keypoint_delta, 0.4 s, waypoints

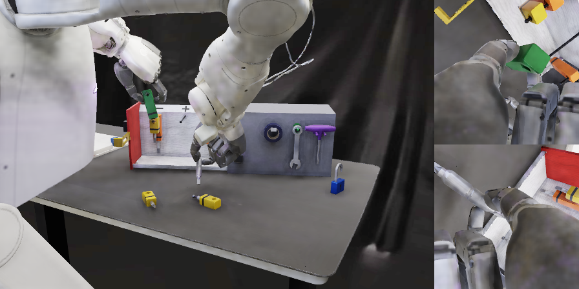R -43 322 925, -62 75 22, -77 -53 -35, 10, tips -39 -91 192, -37 -105 191, -23 -77 97, -3 -80 91, 15 -86 82. L -175 195 1030, -1 85 53, 100 -3 7, 23, tips -41 83 196, -41 114 196, -20 77 100, 0 78 93, 19 82 85. Camera 397, 0 29 96, 100 0 0

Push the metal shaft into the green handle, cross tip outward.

R479524503458448529479449545m500500500l500500500 L500500500477501498523499502t500500500
